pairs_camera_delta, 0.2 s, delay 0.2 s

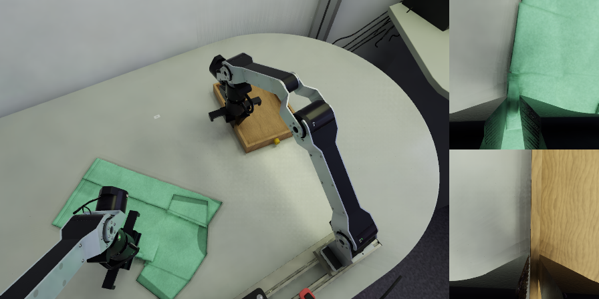R 33 -82 863, 1 51 86, 92 -33 19, 8. L -229 261 659, 0 50 86, 17 -85 50, 12. Camera 733, 0 -50 -87

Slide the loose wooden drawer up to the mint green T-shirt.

R: position x=-5 y=-3 z=-10 rotation rx=+0.4 ry=+5.6 rz=+10.3 grip=-8 | L: position x=+48 y=-12 z=-11 rotation rx=+0.1 ry=-5.3 rz=-9.5 grip=-12
